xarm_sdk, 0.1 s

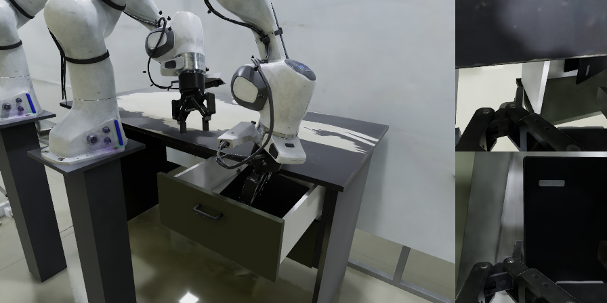R 96 -697 259, -5 25 -97, 99 17 0, 81. L 163 -463 374, -29 -31 -90, 8 -95 30, 79. Camera -475 -1017 665, 76 52 -39, 57 -82 3
right.set_servo_cartesian([96.5, -697.2, 258.7, -179.8, -14.8, 99.8])
right.set_gripper_position(780)
left.set_servo_cartesian([162.5, -462.7, 374.5, 161.7, 17.8, -0.7])
left.set_gripper_position(755)

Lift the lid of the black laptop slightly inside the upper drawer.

right.set_servo_cartesian([96.5, -697.1, 258.7, -179.8, -14.8, 99.8])
right.set_gripper_position(783)
left.set_servo_cartesian([134.8, -468.1, 336.5, 160.9, 16.4, 0.5])
left.set_gripper_position(488)
